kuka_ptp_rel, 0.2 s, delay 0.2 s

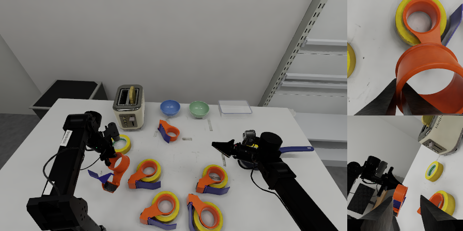R joints 9 73 59 -1 -62 47, 307 -113 265, 35 93 -9, 45 -25 -86, 31. L joints 8 91 96 -89 19 71, 295 292 172, 13 -31 -94, -88 -48 4, 7. Camera -65 38 802, 70 2 -72, 4 -100 2

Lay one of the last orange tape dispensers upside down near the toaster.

R: GRIP(32.0)
L: PTP_REL {A1 0.95, A2 0.03, A3 -3.11, A4 1.78, A5 -4.87, A6 0.23}
L: GRIP(0.0)
